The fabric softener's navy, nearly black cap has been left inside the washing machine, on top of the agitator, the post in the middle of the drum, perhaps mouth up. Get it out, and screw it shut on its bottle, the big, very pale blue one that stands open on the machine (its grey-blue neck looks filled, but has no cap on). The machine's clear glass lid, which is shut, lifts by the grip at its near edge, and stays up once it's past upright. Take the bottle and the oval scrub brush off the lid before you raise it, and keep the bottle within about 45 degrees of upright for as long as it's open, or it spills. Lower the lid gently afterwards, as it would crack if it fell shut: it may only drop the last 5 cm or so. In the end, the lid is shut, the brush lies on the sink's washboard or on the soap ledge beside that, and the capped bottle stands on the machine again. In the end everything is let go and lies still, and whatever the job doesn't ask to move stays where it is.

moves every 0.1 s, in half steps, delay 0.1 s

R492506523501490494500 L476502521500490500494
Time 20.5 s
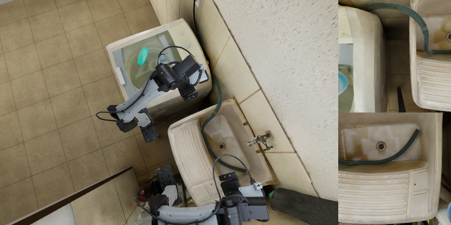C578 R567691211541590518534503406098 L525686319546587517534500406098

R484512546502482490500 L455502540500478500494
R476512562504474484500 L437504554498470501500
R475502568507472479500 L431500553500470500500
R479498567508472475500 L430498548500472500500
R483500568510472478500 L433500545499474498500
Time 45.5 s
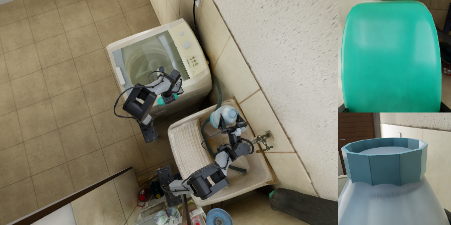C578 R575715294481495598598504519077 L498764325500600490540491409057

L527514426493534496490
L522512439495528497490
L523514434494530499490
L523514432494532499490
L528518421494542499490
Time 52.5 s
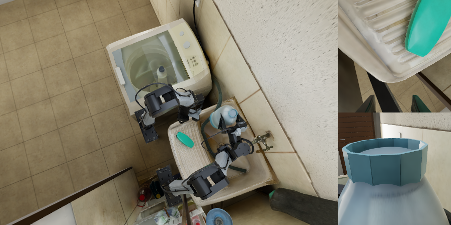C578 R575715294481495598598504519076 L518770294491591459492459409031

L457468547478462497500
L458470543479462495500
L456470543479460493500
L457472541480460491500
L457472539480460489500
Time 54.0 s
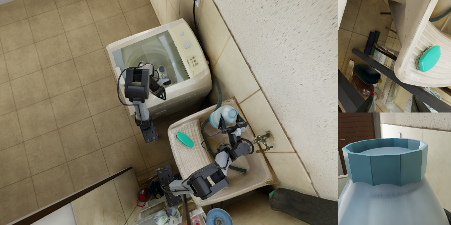C578 R575715294481495598598504519076 L491761329551575458556434450030

L452486542491458479500
L450486541493458478500
L448484543493456478500
L446486544496456476500
L444486543496456476500
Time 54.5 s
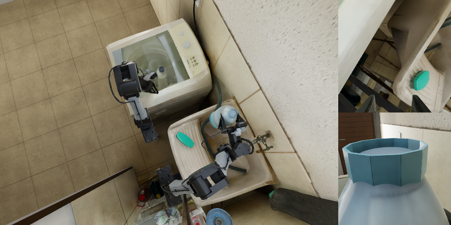C578 R575715294481495598598504519076 L478761339569568475562427472030

L442488541498456477500
L438488542498456475500
L436490542500456475500
L432490541502456476500
L456488526501470480500
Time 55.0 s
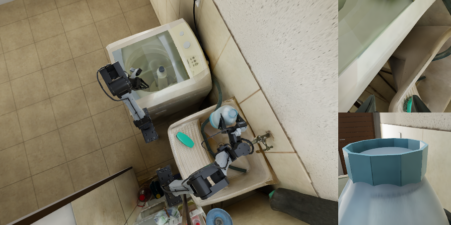C578 R575715294481495598598503519076 L463761348580560499560420491030

L456488526503470480500
L448490528503468478500
L457492524503472480500
L442496525505468481500
L440494524505468479500
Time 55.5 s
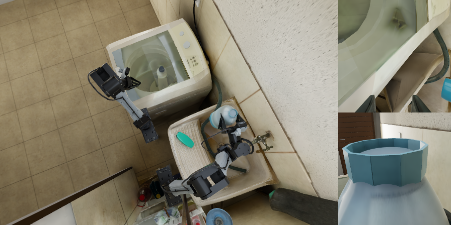C578 R575715294481495598598503519076 L451762353583553519554416502030

L447494524505472481500
L439496522507468479500
L437496521507468479500
L442496518507470479500
L434498516509468482500
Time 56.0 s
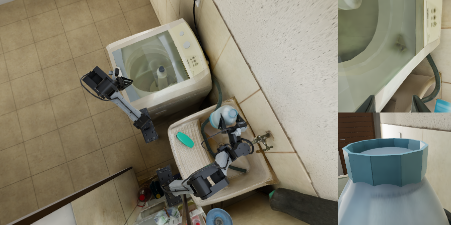C578 R575715294481495598598503519076 L438763358581546537546412509030

L430496515509466480500
L434496514509470482500
L429502513511468480500
L427504510511468480500
L432504509511470482500
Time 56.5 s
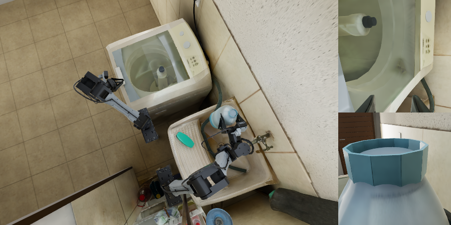C578 R575715294481495598598503519076 L423765360574538555538408512030

L439516511510474484500
L451524512508478485500
L464530513506482485500
L476534513503488486500
L482532512504490491500
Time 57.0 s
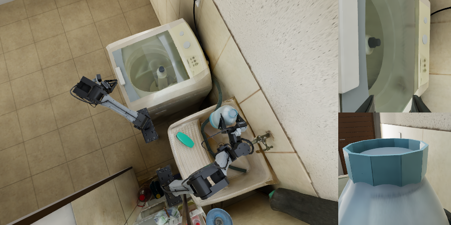C578 R575715294481495598598503519076 L412771362568531566530406513030

L487528511503494495500
L491524510503494495500
L491522510503496497500
L492520508503496497500
L494520507
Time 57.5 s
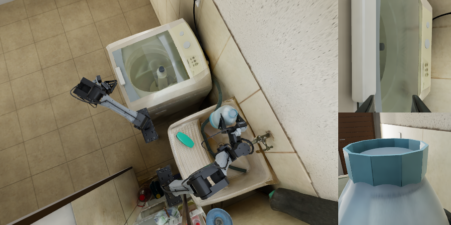C578 R575715294481495598598503519076 L410776363567530568529405513030

L494518507501496494500
L496518507501496494500
L499514506501496494500
L499508504
L499504504
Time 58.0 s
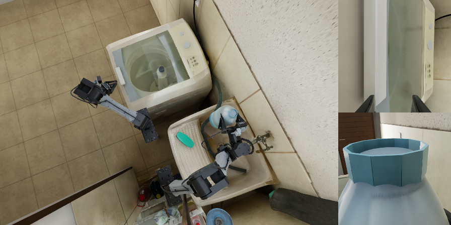C578 R575715294481495598598503519076 L409779364567530568529405513030

L499502504
L499502504
L499502504
hold
hold
hold
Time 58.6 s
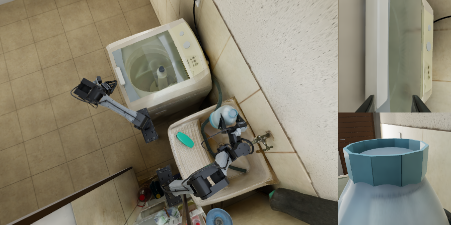C578 R575715294481495598598503519076 L409780364566528569527405513030

hold
hold
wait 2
L512516503
L521530505
L519532505
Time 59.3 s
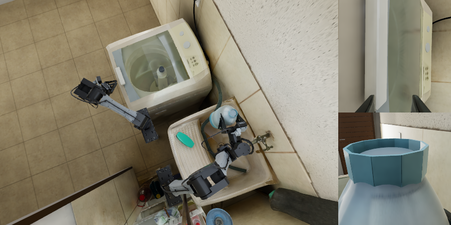C578 R575715294481495598598503519076 L409780365566528570526404513030

L525536506
L522532510
L520526509
L520522509
L520516509
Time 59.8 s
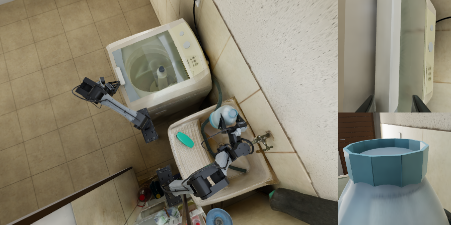C578 R575715294481495598598503519076 L413785366567527569525404514030

L518512509
L516506510503500505500
L513500514504500507500
L513498514504502509500
L512500511503504513500
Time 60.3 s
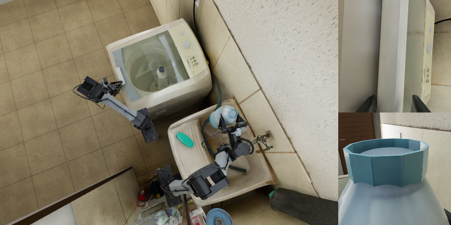C578 R575715294481495598598503519076 L417787366566525571521403515030

L508500510503506513500
L502502507504506516500
L500502506504506516500
L500502506504506516500
L500500506504506516500
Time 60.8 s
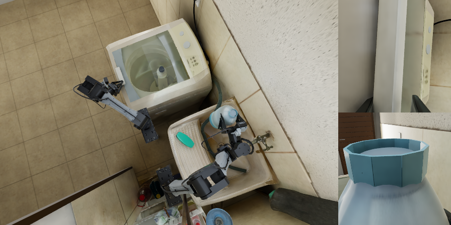C578 R575714294481495598598503519076 L418787367566525571520403515030

L500502506503506513500
L500502506503506513500
L501502504501504511500
L501502502502504509500
L501502502500504508500
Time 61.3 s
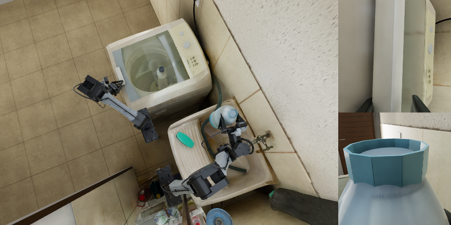C578 R575714294481495598598503519076 L418787367566526571524404513030

hold
hold
hold
L500472498
L499444498499498504500
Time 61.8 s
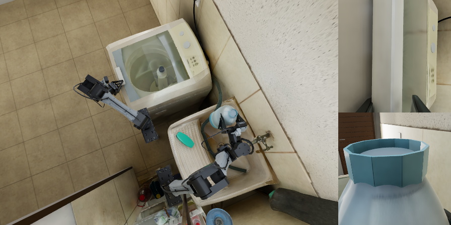C578 R575714294481495598598503519076 L418787368566528570527404513030

L499412498499496504470
L500380500499492496470
L505344503501488486478
L509330504504486484478
L509358504507486479478
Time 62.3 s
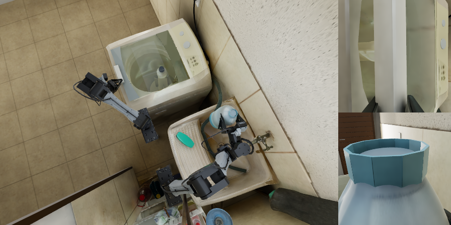C578 R575714294481495598598503519076 L418778367562540567541410515022

L516350508507484479490
L522342510509484480490
L520358509509486480490
L530344514510486478490
L535338517510486478490
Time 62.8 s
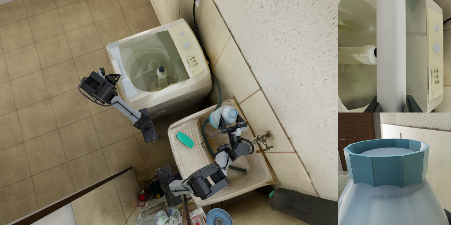C578 R575714294481495598598503519076 L420761368557545569547414518021

L533356517513488474490
L543342519511486482490
L552338523511484488490
L546360522512486486490
L556352524511486490490
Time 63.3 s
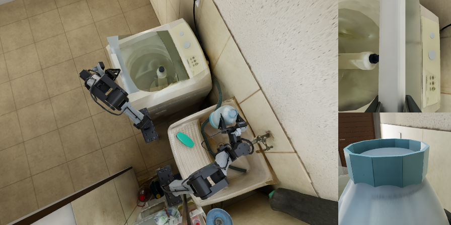C578 R575714294481495598598503519076 L424743370547551572554419522019

L563358526510486494490
L577348532510484502490
L565374529509490498490
L569378530509490498490
L574386533506490501490
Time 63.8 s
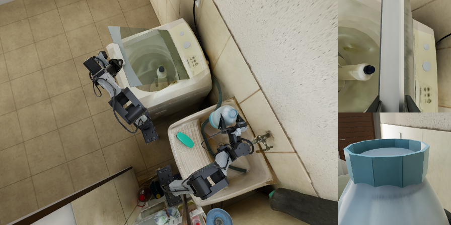C578 R575714294481495598598503519076 L433723373534556576563427526018

L589370539506488510490
L606360545506490516490
L612366547508490517490
L613380549506490516490
L613392549506490518490
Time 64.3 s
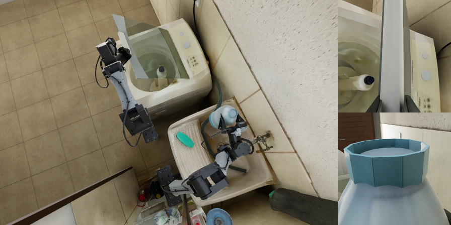C578 R575714294481495598598503519076 L447704379516561578575441530018

L615404550506490518490
L613414549505488520490
L602434546504488517490
L591448542504490517490
L579460539502492515490
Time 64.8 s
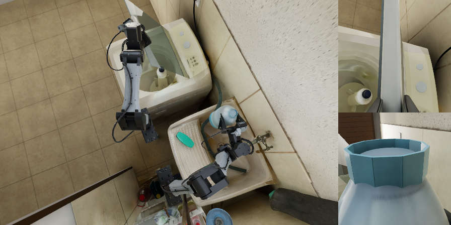C578 R575714294481495598598503519076 L468685387500559580584457532017

L577468538502492517490
L581470539501492519490
L579472539501492521490
L581478539501494521490
L579482539500494523490
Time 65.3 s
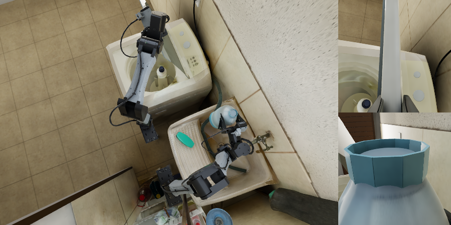C578 R575714294481495598598503519076 L484677393489557582589469534016

L573486537500494523490
L552496530500494516490
L543500525500496516490
L536504521498496516490
L539506524500496516490
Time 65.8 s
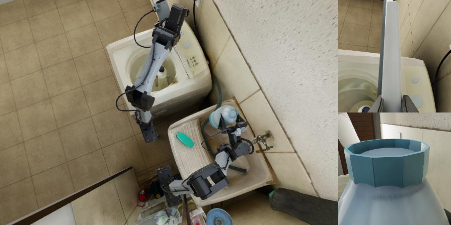C578 R575714294481495598598503519076 L496672398482554582591478535016

L538506522500498515490
L530508520499498512490
L528510519499498512490
L526510519499498512490
L525510517499498512490
